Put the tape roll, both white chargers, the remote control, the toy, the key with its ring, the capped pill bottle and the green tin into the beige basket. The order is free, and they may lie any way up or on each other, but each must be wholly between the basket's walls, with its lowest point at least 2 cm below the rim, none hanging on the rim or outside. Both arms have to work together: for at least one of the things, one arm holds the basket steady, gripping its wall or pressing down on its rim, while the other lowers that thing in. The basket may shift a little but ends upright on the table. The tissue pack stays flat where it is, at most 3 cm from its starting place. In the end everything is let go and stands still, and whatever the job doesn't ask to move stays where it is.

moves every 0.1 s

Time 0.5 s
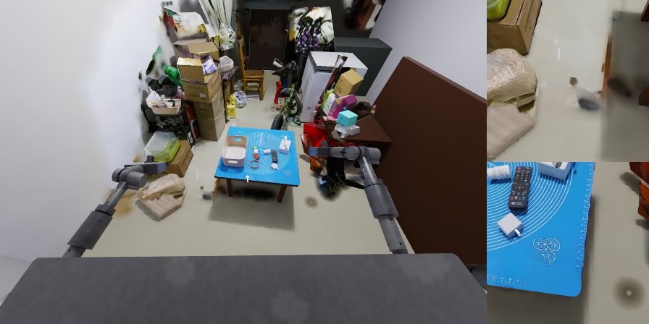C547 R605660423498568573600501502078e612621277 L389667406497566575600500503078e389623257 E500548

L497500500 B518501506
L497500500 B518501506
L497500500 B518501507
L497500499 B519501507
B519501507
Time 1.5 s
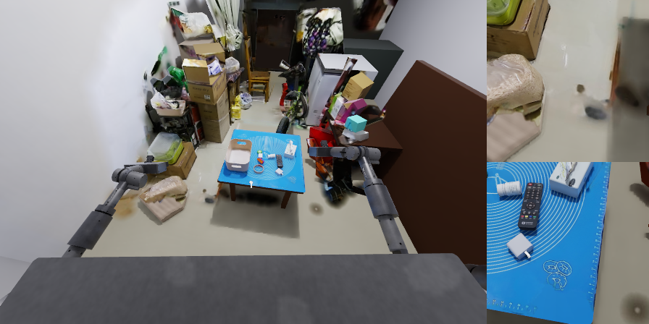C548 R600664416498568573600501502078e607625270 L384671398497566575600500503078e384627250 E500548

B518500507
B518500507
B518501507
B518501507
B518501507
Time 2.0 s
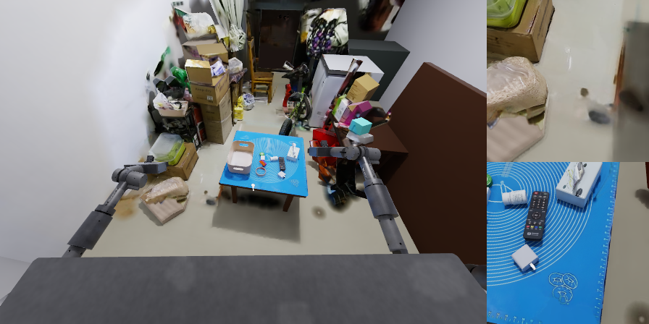C548 R601665418498568573600501502078e608626272 L385672401497566575600500503078e385627252 E500548

B518501507
B518501506
B519501506
B519501506
B519501507
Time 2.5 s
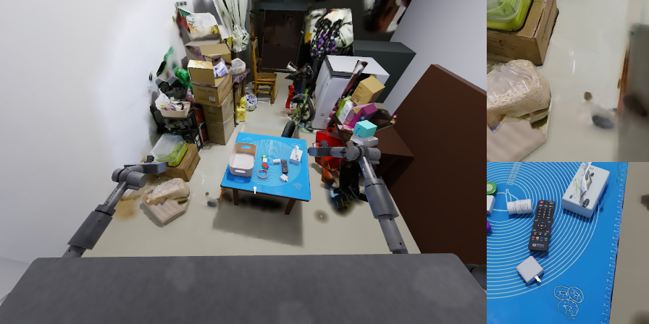C549 R600670416499568573600501501078e606631270 L384677399498566575600500503078e383632251 E500548

B518501507
B518501507
B518501507
B518501506
B518501506
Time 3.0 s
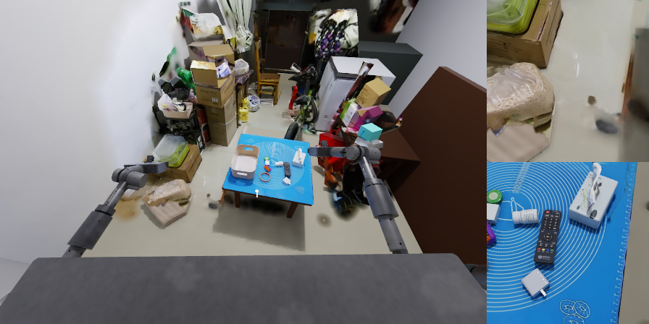C549 R602665416498568573600501502078e609626270 L386672398497566575600500503078e386628249 E500548

B518501507
B518501507
B519501507
B519500507
B519500506
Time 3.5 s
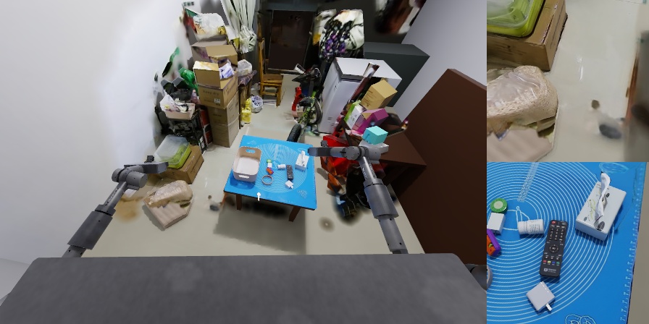C549 R600665415499568573600501501078e606625269 L384671398498566575600500503078e383627249 E500548

B518501506
B518501506
B518501507
B518501507
B518501507
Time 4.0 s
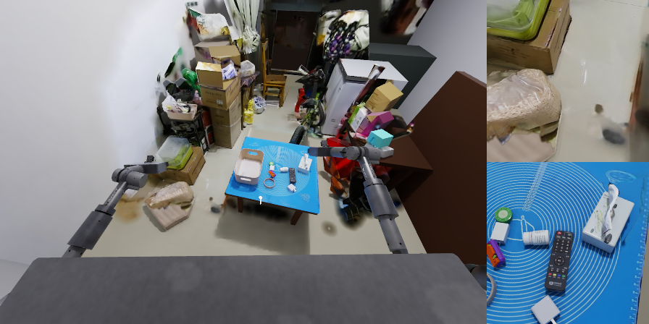C548 R600663423498568573600501502078e608623277 L385669405497566575600500503078e385625256 E500548

B518501507
B518501507
B519501506
B519501506
B519501507
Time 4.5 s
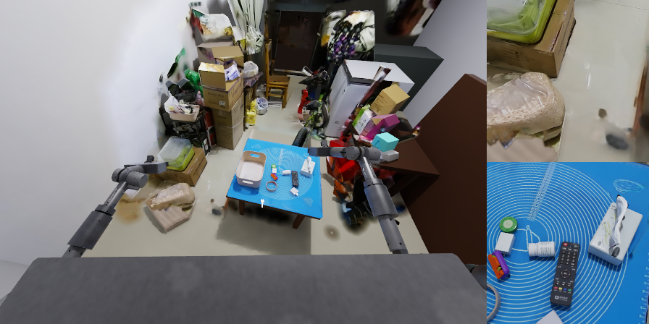C548 R596663418498568573600501502078e604623272 L380669400497566575600500503078e381625252 E500548

B518501507
B518501507
B518501507
B518500506
B519500506
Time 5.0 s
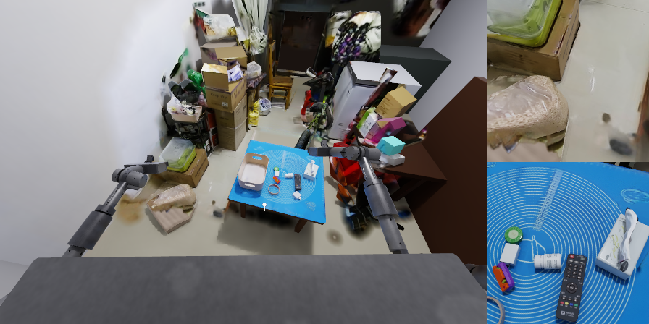C549 R599667416498568573600501502078e607628270 L383674398497566575600500503078e384629249 E500548

B519500506
B519501507
B518501507
B518501507
B518501507
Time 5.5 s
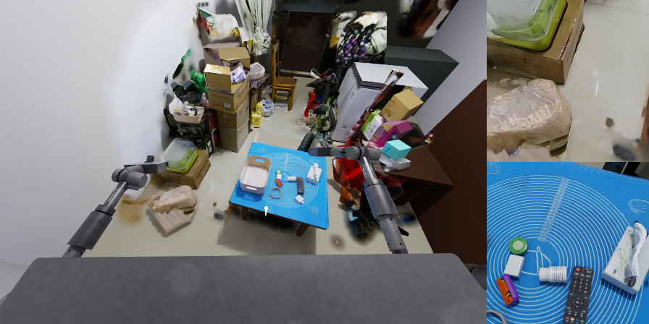C548 R602666420499568573600501501078e609627274 L386673403498566575600500503078e386629255 E500548

B518501506
B518501506
B518501507
B518501507
B519501507
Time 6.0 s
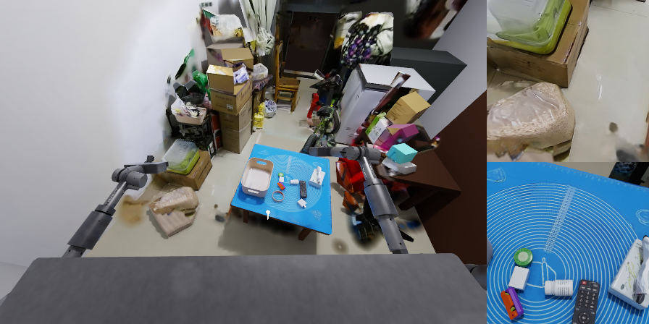C548 R599664423498568573600501502078e607625277 L383671404497566575600500504078e384627255 E500548

B519501507
B519501506
B518501506
B518501506
B518501507
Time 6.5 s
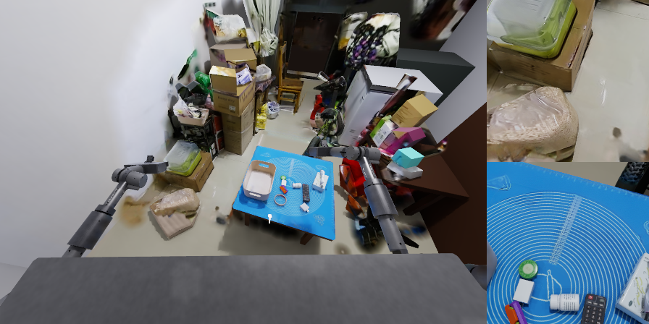C549 R599668417498568573600501502078e607629271 L384675399497566575600500503078e384631250 E500548

B518501507
B519501507
B519500507
B519500507
B518500506
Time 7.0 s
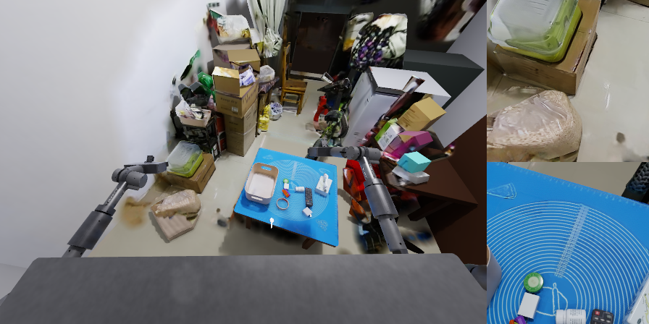C548 R600665416498568573600501502078e607625270 L384671399497566575600500503078e384627250 E500548

B518501506
B518501507
B518501507
B519501507
B519501507
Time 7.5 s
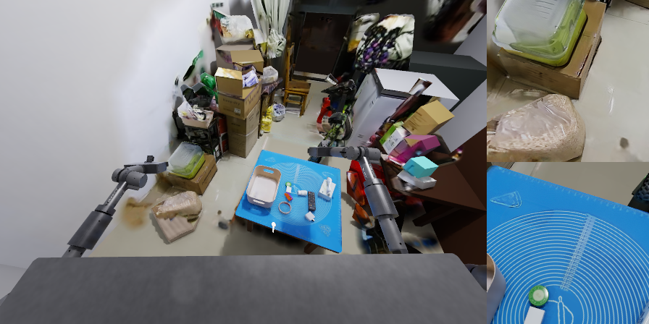C548 R597660414499568573600501501078e603620268 L381666398498566575600500502078e380622249 E500548

B519501506
B518501506
B518501506
B518501507
B518501507
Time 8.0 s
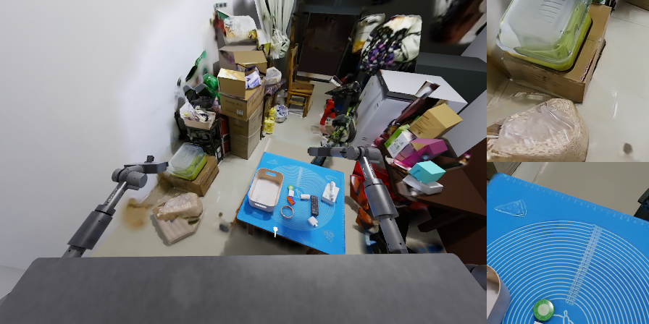C548 R602663418499568573600501501078e609624272 L386670401498566575600500503078e385626253 E500548

B518501507
B519501507
B519500507
B519500506
B518500506
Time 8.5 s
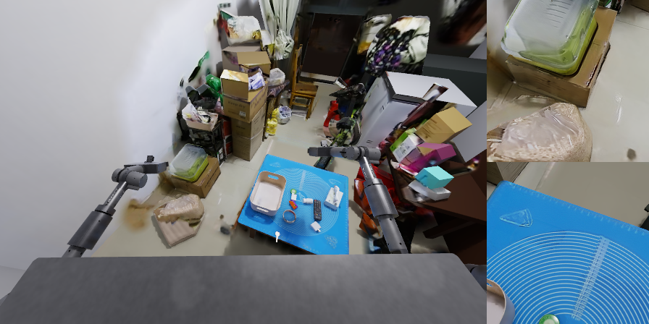C549 R601665413499568573600501501078e608626267 L385672396498566575600500503078e385628248 E500548

B518501507
B518501507
B518501507
B519501507
B519501506
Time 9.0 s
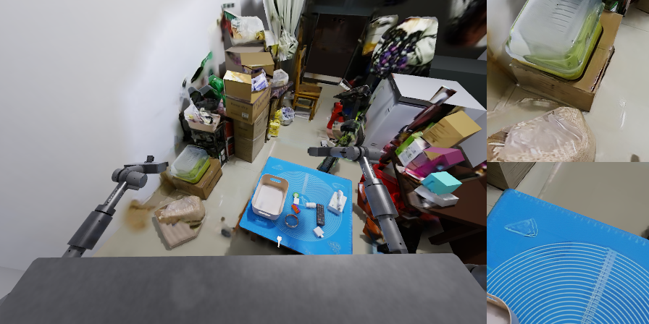C549 R598664417498568573600501502078e605625271 L382671398497566575600500503078e382627250 E500548

B519501506
B518501506
B518501507
B518501507
B518501507
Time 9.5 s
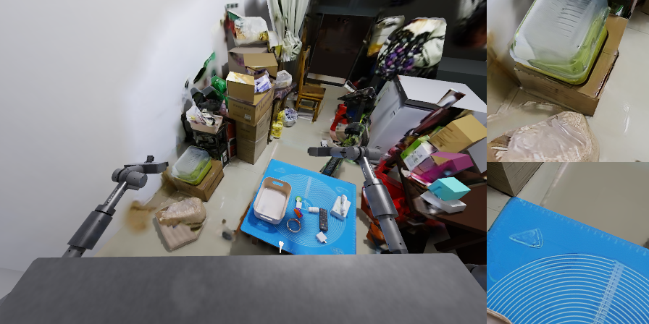C548 R604661417498568573600501502078e612622271 L388668398497566575600500503078e388624250 E500548

B519500507
B519500507
B519500506
B518501506
B518501506
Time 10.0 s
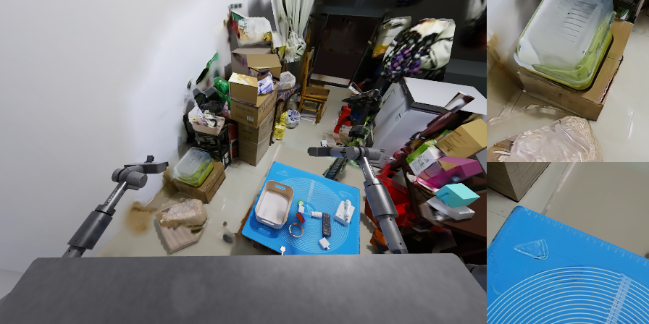C549 R602664417498568573600501503078e610625271 L386671398497566575600500504078e387627249 E500548

B518501507
B518501507
B518501507
B519501507
B519501506
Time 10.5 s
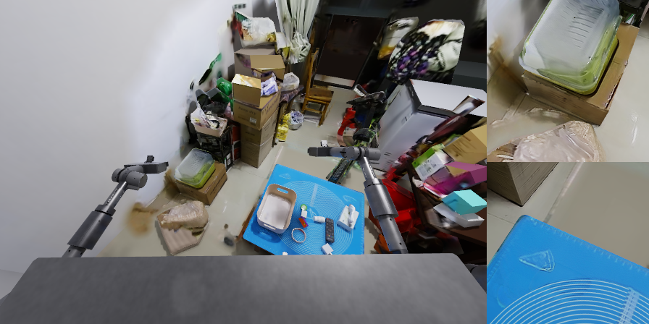C548 R601663419498568573600501503078e610624273 L386670399497566575600500504078e387626251 E500548

B519500506
B519500507
B518500507
B518501507
B513501505
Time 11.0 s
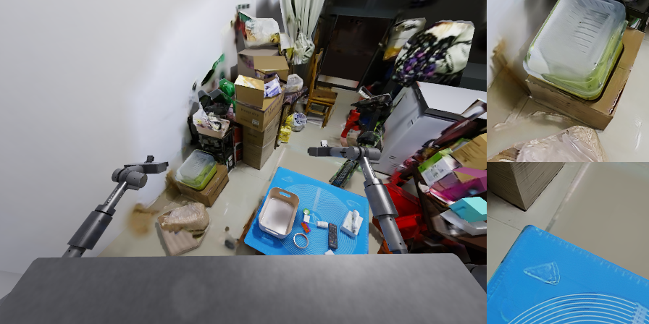C548 R600664417498568573600501502078e607625270 L384671398497566575600500503078e384627250 E500548

B508501503
hold
hold
hold
R500507500e500507500 L500507500e500507500
R500514500e500514500 L501514500e500514500
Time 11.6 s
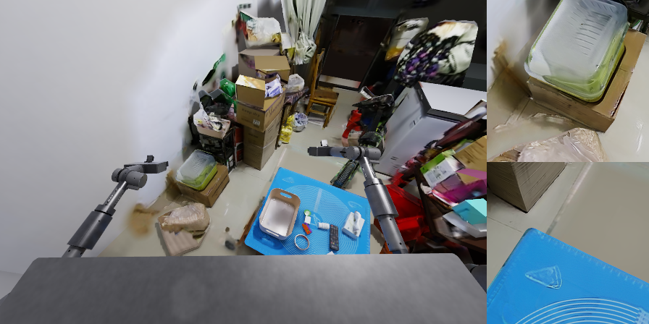C548 R600665419498568573600501502078e608626273 L384672400497566575600500504078e385628251 E500548

R500518500e500518500 L500517501e500518500
R500518500e500518500 L500517500e500518500
R500517500e500517500 L500518500e500517500
R500517500e500517500 L500518500e500517500
R500518500e500518500 L500517500e500518500
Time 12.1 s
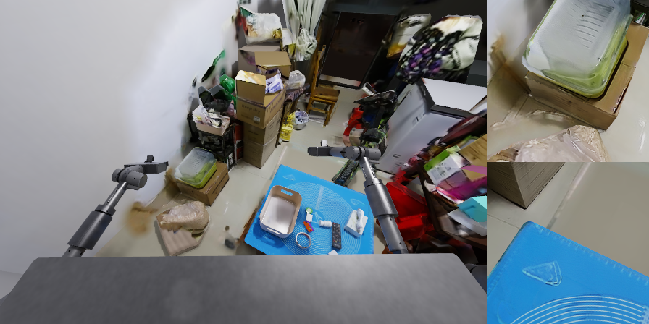C549 R601665417498568573600501502078e609626271 L385672398497566575600500504078e386628250 E500548

R500518500e500518500 L500518500e500518500
R500517500e500518500 L500518500e500518500
R500518500e500518500 L500518500e500518500
R500518500e500518500 L500518500e500518500
R500518500e500517500 L500517500e500517500
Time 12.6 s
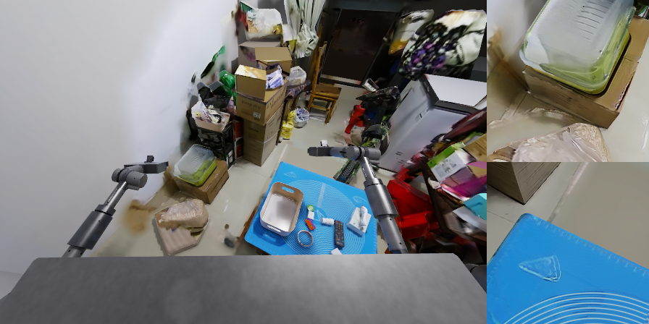C549 R601666417499568573600501501078e608627271 L385673400498566575600500503078e385628252 E500548

R500518500e500517500 L500517500e500517500
R500518500e500518500 L500518500e500518500
R500517500e500518500 L500518500e500518500
R500518500e500518500 L500518500e500518500
R500518500e500518500 L500518500e500518500
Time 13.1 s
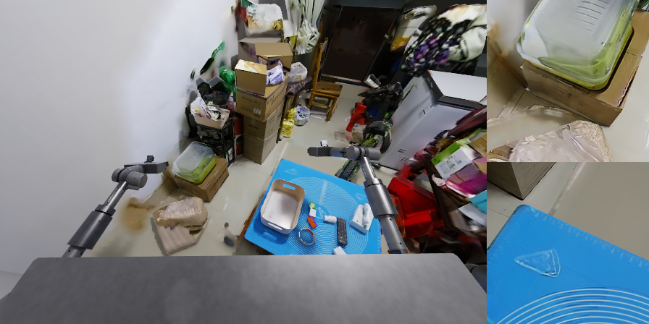C548 R600665419498568573600501502078e607626273 L384672401497566575600500503078e384628253 E500548

R500517500e500518500 L500517500e500518500
R500517500e500517500 L500517500e500517500
R500518500e500517500 L500518500e500517500
R500518500e500518500 L500518500e500518500
R500512500e500512500 L500512500e500512500
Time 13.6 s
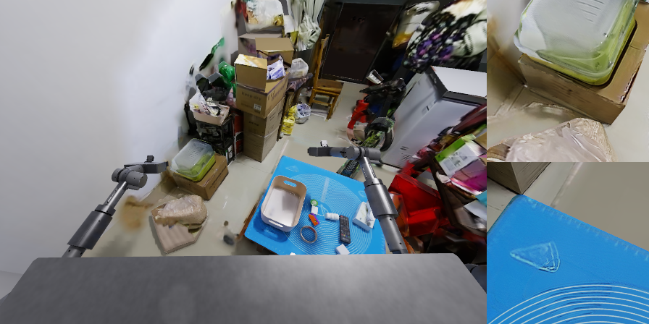C548 R602662414499568573600501501078e609622269 L386668398498566575600500502078e385624250 E500548

R500506500e500506500 L501506500e500506500
R500503500e500503500 L501503500e500503500
R501503500e500504500 L500502500e500504500
R501503500e500505500 L500503500e500505500
R500503500e500506501 L500503500e499506501
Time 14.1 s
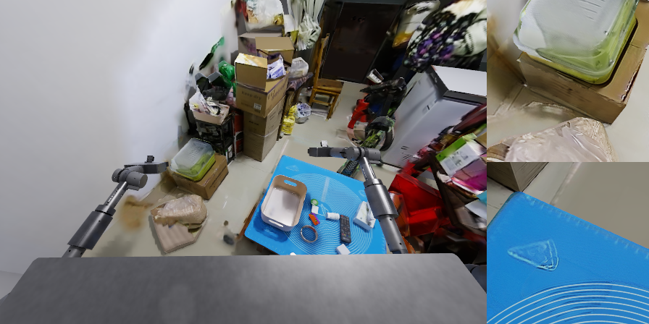C548 R603662415499568573600500501078e609622269 L386668399498566575600500502078e385624250 E500548

R500503500e500505500 L500504500e500505500
R500503500e500504500 L501503500e500504500
R500503500e501505501 L501503500e499505500
R500503500e501506501 L500503500e499506501
R500503500e500504500 L500504500e500504500
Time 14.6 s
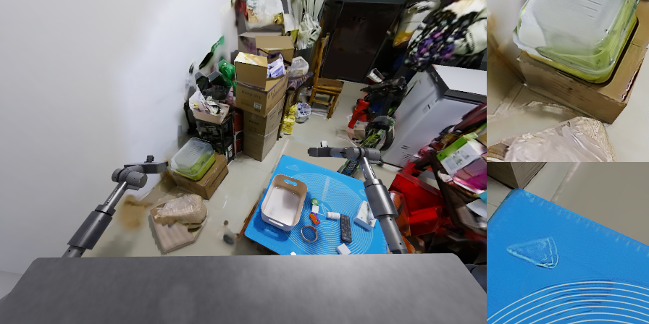C548 R605663417499568573600500501078e611623271 L388669401498566575600500503078e387625252 E500548

R500503500e500503500 L500503500e500503500
R500503500e500504501 L500503500e500504500
Re500504501 Le500504500
Re500504501 Le499504500
Re500504501 Le499504500
Re500504501 Le500504500
Re501504501 Le500504500
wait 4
R499492498 L509501496
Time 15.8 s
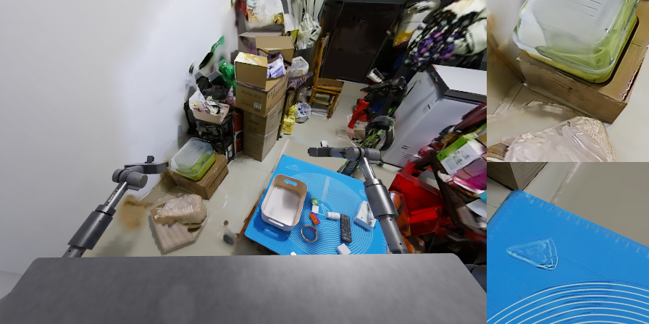C548 R605663417499568573600500501078e611624270 L388670401497566575600501503078e388625252 E500548

R498484496 L519503492500502500500
R491485476496499500500 L535505487500504499500
R484489456493499500500 L545506482500505499500
R480495447492498500500 L552506479500505499500
R479501444491498500500 L556507477500505499500
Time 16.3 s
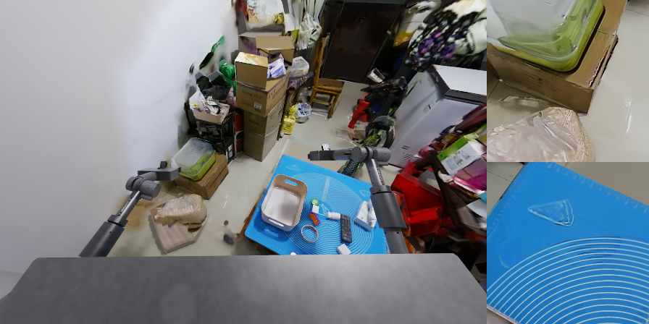C548 R598657398497575566600501503078e609625262 L410672392504566575600500495078e397626244 E500548

R479501443490498499500 L558507476500505498500
R478501443488498499500 L557507476500505498500e513498482
R478500443486497500500 L557507477500506499500e507498485
R479500443485497499500 L555508477500506500500
R479501443483497498500 L556507477500505499500
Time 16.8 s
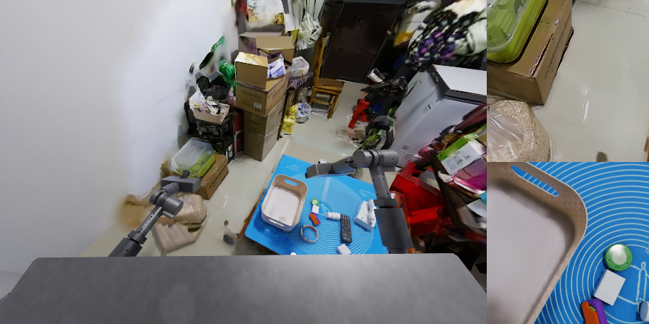C548 R587657370496588547600500507078e605626252 L437675382512565575599499486078e406625236 E500548

R478502443481496498500 L557507477500505498500e507498491
R479507444482496498500 L556507477500505498500e500499495
R479513445483496498500 L555507477500507500500
R480524449485497499500 L557506477500506500500
R483533453488498499500 L557506477500505499500
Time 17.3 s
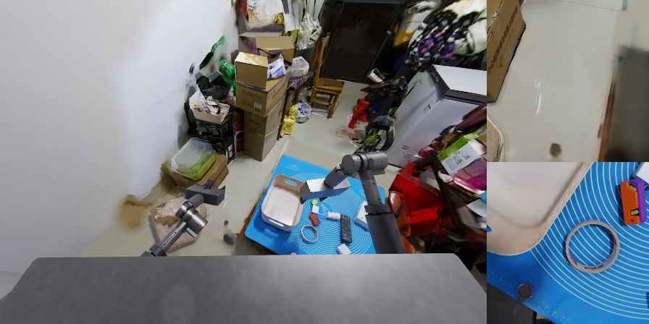C548 R575664338498599514599500515078e599626247 L471678368522565573597496474078e414623231 E500548

R491521473494499499500e497500483 L532504487500503499500e490503508
R492527479497499499500 L532504487500503499500e483505514
R489542472496499499500 L545506482500506501500
R494528479497500500500e498498480 L533503487500504500500e501502508
R494529480498500500500 L533502488500503499500
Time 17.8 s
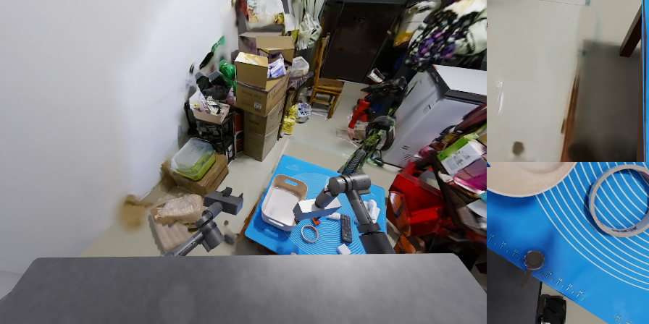C548 R571680325499600507599500516078e598625235 L491680360528565571595495468078e414623235 E500548

R490544474497499499500 L547505482500505499500
R494529481e499497485 L533503487500503499500e499503514
R494529481498500500500 L533503487500503500500e495504520
R495522487e500498489 L522503492e497503516
R494529480497499500500 L533502488501504499500
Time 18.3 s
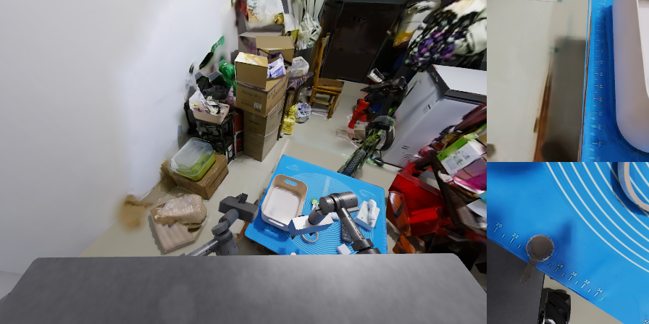C548 R567697315500600503598500517078e598623227 L510682353533564569592494462078e416624241 E500548

R491538478 L540504486500504499500
R492539475497500499500 L540503485500504499500e508501521
R494526483 L530501489e499502526
R496515490 L522501493501503500500
R499507496 L511500497
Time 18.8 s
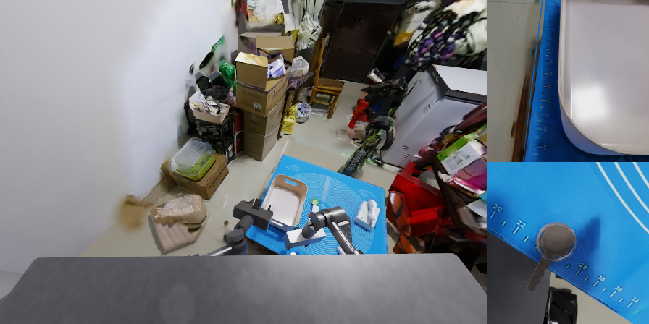C548 R564710306500600501598500518078e597621222 L525684347537564568590494457078e419624248 E500548

R500502499 L502500500e499501506
Le498501505
hold
hold
hold
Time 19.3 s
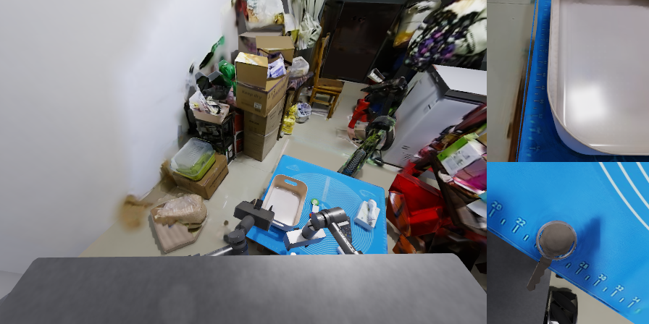C548 R564710306500600500598500518078e597621222 L526683347538563567590493456078e419624251 E500548

R499505495500500500491 L501508505500500500489
R498509491500500500491 L501515511500500500489
R498519487499500500480 L503524521500500500474e501499535
R498528485499500500482 L506532528500501500477e504496546
R499528490500500500492 L508529530501501501477
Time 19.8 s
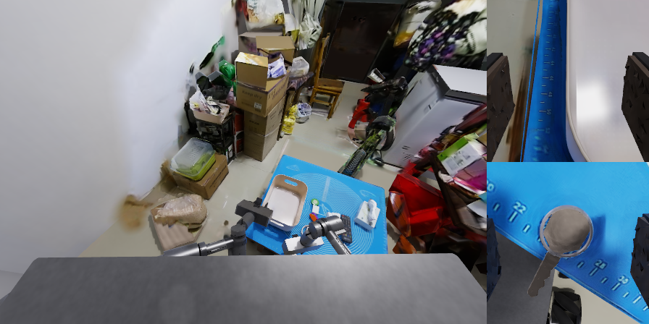C548 R563720301500600500598500517050e597621220 L527696356537564567590493457037e421623263 E500548

R500525496 L512523527501500500483
R500518499 L511515519
R500511500 L509508513e509492524
R500506501500500500460 L505504507500501500473e502495520
R500503500500500500460e505502503 L504500503501501501473
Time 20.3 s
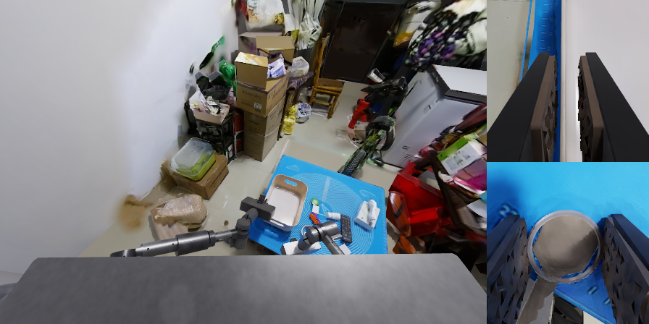C547 R563726300500600500598500518028e597621221 L532702363538564567589493456005e427619274 E500548

R500502500500500500472e505502502 L500501501500500501493
R500501501500500500473
R500500500500500500473
hold
hold
R500491501
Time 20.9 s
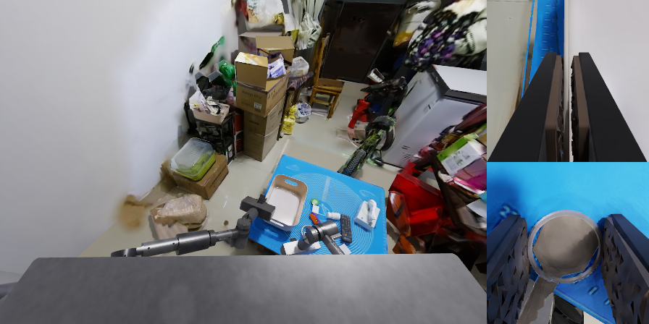C547 R562727300500600500598500518027e598621222 L532702363538564567589494455002e427619275 E500548

R500480501
R501463511500495500490
R502450520500490500490
R503446530501488500490
R504447533500487500490
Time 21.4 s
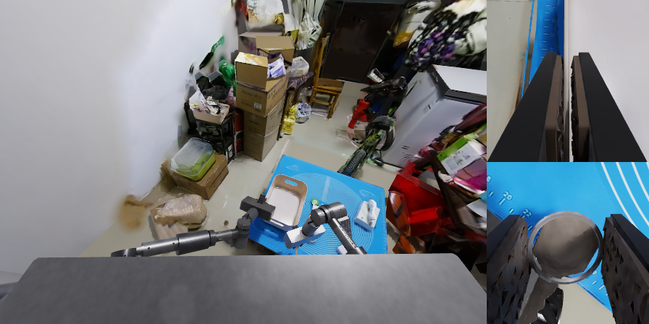C547 R563703309500600499595500532027e601623228 L532702363538564567589494455002e427619275 E500548

R505461546500486500490
R506476557501484500490
R506488564501484500490
R507497566501485500490
R507498567501485500490
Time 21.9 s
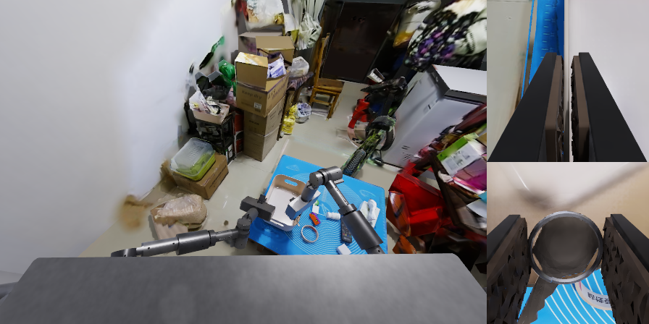C547 R566694339500600500581501559027e605626257 L532702363538564567589494455002e427619275 E500548

R507498566500485500490
R506499559500486500490
R506498553501488500490
R504499537500492500490
R502499522500495500490
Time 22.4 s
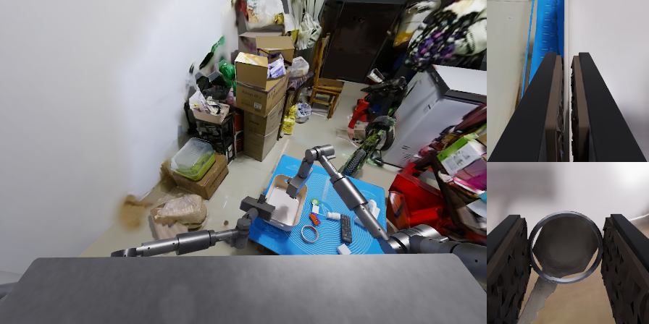C547 R570694366500600500566500575027e606621282 L532702363538564567589494455002e427619275 E500548

R501499510
R501500503
hold
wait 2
R500511500
R500522500
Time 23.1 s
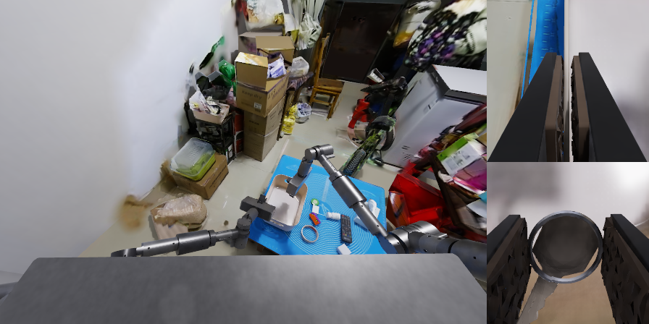C547 R570696368500600500565500576027e606620284 L532702363538564567589494455002e427619275 E500548

R500541500
R500557499
R500551498
R500541499
R499528501
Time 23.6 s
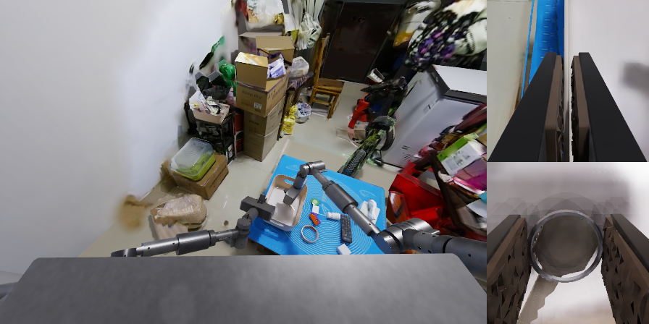C547 R570721367500600500566500575027e603620286 L532702363538564567589494455002e427619275 E500548

R499517500
R500509500500500500514
R500504500500500500512
R500501500500500500508
hold
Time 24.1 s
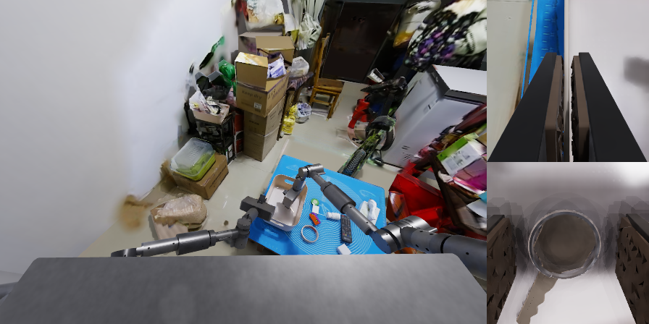C547 R570725367500600500566500575039e602619287 L532702363538564567589494455002e427619275 E500548

hold
hold
R500491500
R500482501
R502465497500501500505
R503449494500502500505
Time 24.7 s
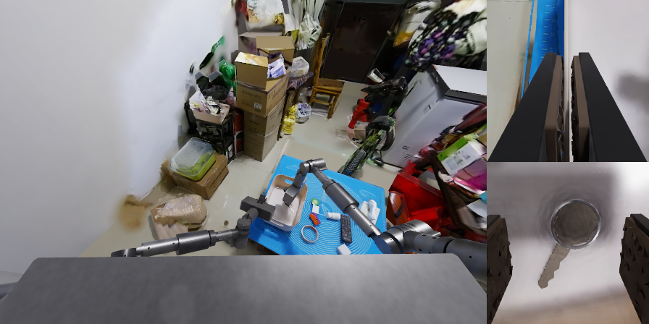C547 R569716367499600500566501575042e603620285 L532702363538564567589494455002e427619275 E500548

R507445488500504500513
R511446482500506500512
R519463467500514500512
R526481454500521500509
R529498447500523499509
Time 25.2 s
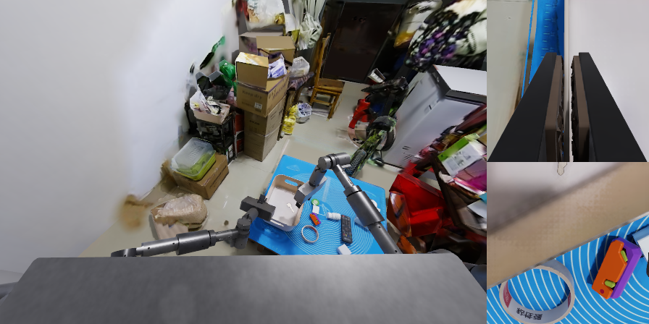C547 R580692351500600501583500556067e611625266 L532702363538564567589493455002e427619275 E500548

R530510446500524500507
R525520455499519500507
R519527465499513500505
R510523479500507500500
R505517489499503500500
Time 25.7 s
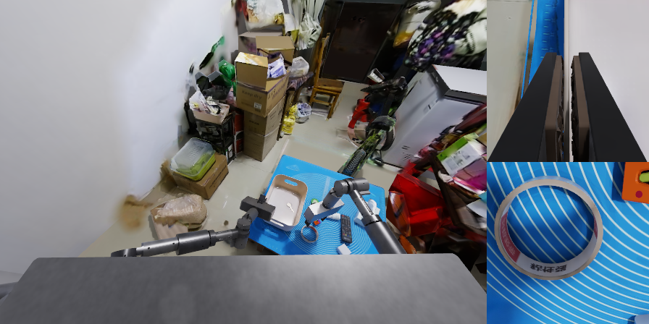C547 R590702332500600500595500532076e612625245 L532702363538564567589494455002e427619275 E500548

R502508495
R501502499
hold
hold
R504507497500500500490
R509513495500500500490
